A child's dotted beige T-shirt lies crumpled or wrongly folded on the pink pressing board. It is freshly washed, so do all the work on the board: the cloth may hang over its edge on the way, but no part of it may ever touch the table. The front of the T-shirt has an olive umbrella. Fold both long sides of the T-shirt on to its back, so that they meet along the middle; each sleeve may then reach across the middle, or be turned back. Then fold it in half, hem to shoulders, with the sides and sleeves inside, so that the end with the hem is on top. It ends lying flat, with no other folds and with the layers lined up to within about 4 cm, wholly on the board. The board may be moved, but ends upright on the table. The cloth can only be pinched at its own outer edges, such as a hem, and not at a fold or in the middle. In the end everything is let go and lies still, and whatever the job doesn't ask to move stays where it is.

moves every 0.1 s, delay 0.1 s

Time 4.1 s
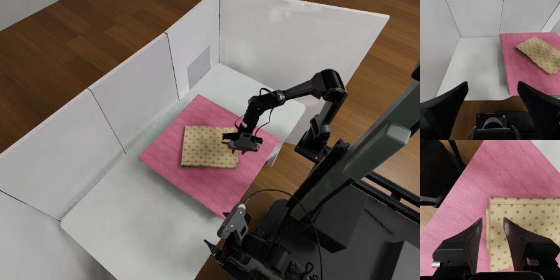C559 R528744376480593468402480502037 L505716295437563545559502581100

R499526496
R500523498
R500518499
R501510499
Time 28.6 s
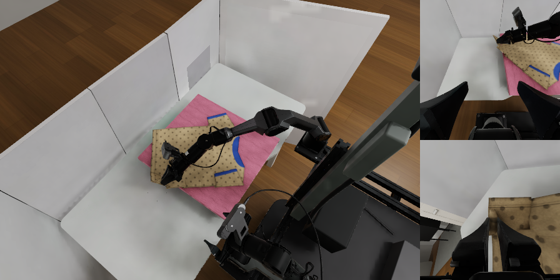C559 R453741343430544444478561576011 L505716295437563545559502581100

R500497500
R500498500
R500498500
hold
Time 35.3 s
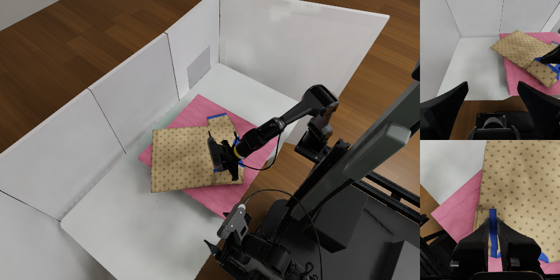C559 R510729357457590493477496597011 L505716295437563545559502581100

R501426531499500504490
R500432542497500505490
R500437547496500506490
R500450554502500505490
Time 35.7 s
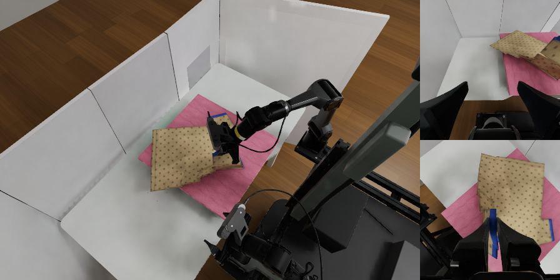C559 R508712370454589492477497597011 L505716295437563545559502581100

R500461559509500505490
R500479562516499504490
R500492565520499504490
R500509562517500504490
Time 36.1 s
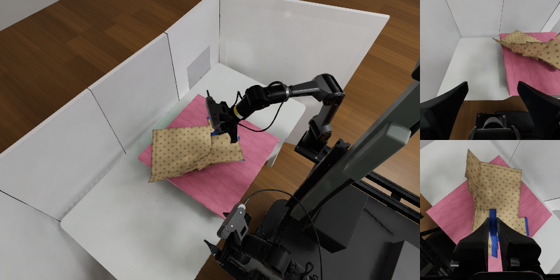C559 R507709387454589503477485596011 L505716295437563545559502581100

R498521557513500504490
R497527546507500504490
R497528537504500505490
R497526526502500505490
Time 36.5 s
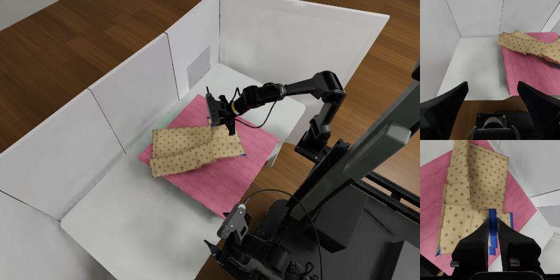C559 R507725403454588512477475594011 L505716295437563545559502581100

R497526519500499505490
R496525515500499504490
R496527513499500503490
R497521509
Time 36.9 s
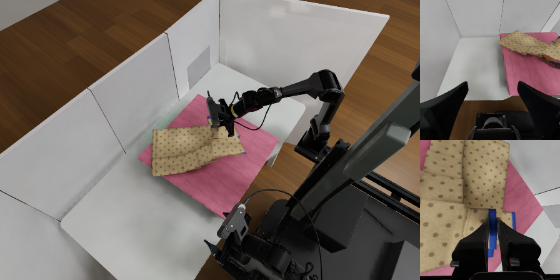C559 R507736407453588512477475594011 L505716295437563545559502581100

R497514508499500503490
R497503506499500503533
R496495505500500503533
R497491506500502503524
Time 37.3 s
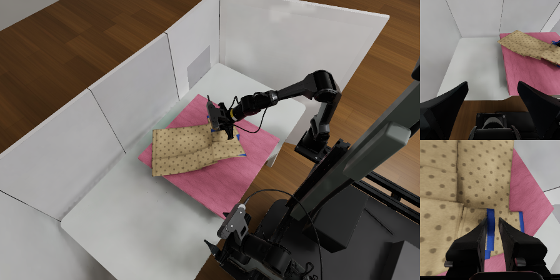C559 R507742409453588511476476594038 L505716295437563545559502581100

R497489509500502503506
R496484516499504504500
R494479522499506506500
R482477524495508506500
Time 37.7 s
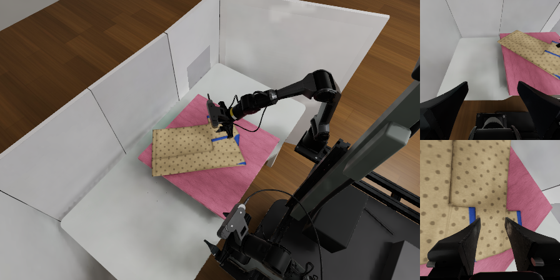C559 R507742412453588512479476595044 L505716295437563545559502581100

R470476523491509506500
R459491519485509502492
R455508514480508498492
R464515508482505496500
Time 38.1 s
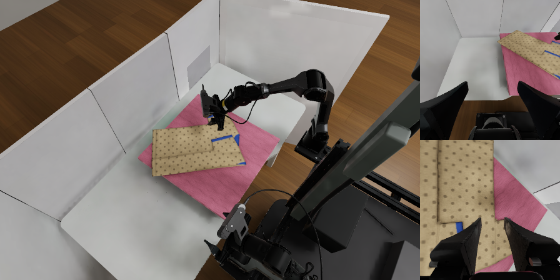C559 R493743419453588503491492599037 L505716295437563545559502581100

R475514504486503496500
R487502501493501499500
R493492501497500501500
R496486502
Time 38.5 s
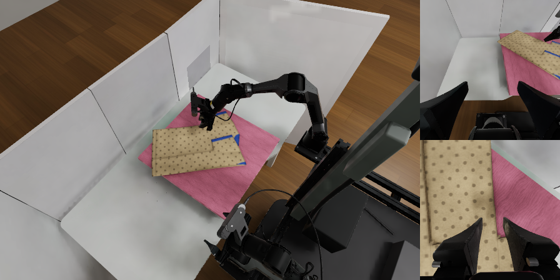C559 R489749419458590496492501600036 L505716295437563545559502581100

R497484502
R498485503
R498486503
R498487502
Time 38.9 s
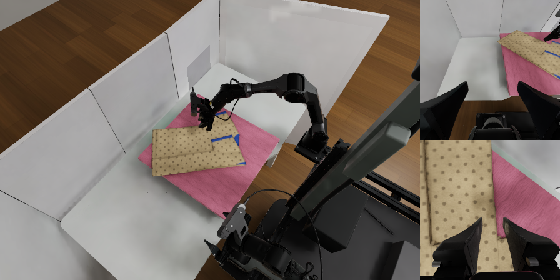C559 R489748419457590495492502600036 L505716295437563545559502581100

R498489501
R499491500
R499495500
R500498500
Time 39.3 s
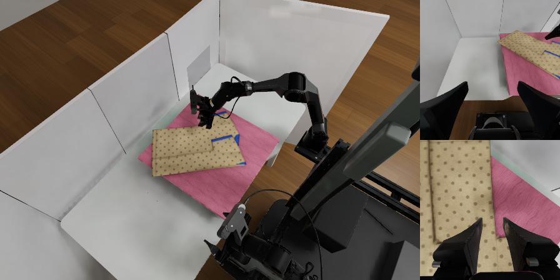C559 R488746420456590495492501600036 L505716295437563545559502581100

hold
hold
R496508500500497500500
R493516500500493500500
R492523501500493500500
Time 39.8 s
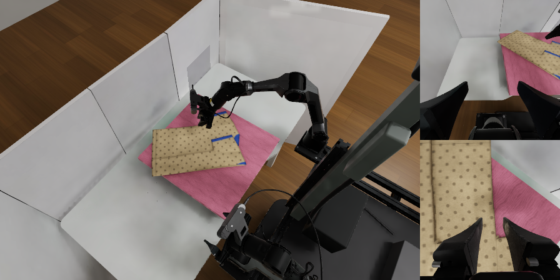C559 R488746420455589494489501599036 L505716295437563545559502581100

R493529501500494499500
R495526501500497499500
R497522500
R498515500
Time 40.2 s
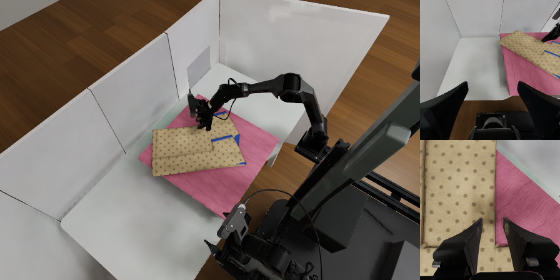C559 R486752420456589491484502599036 L505716295437563545559502581100

R499511501
R500510500500500499464
R501510500500500499464
R501510500500500499480
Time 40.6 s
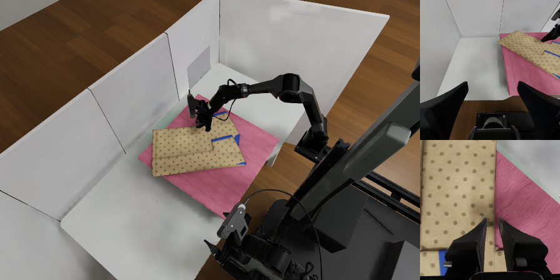C559 R486753420455589491484501599012 L505716295437563545559502581100

R501510500500500499489
R501509500500500499489
R501507500500500499489
R502507500
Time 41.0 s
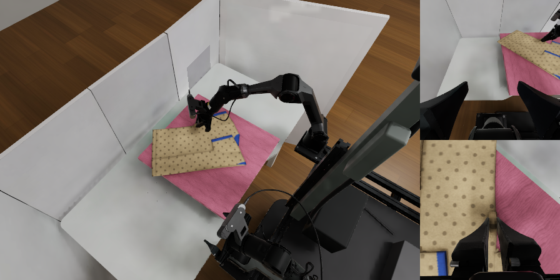C559 R485753420455589492484501599012 L505716295437563545559502581100

R502507500
R502506500
R502506500
R502505500
R502505500
R502505500
R502505500
R502502500504501499490
R502498501508501500490
R502491501518502502490
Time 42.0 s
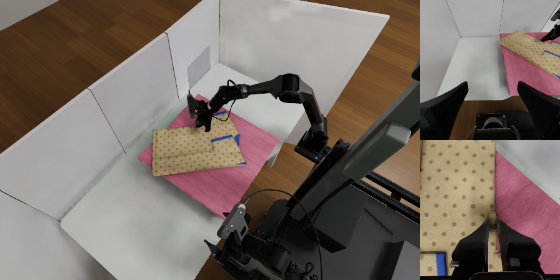C559 R485753420454589494485499599011 L505716295437563545559502581100

R502484501527501503490
R503476498532501504490
R503468494534501504490
R502455485528501505490
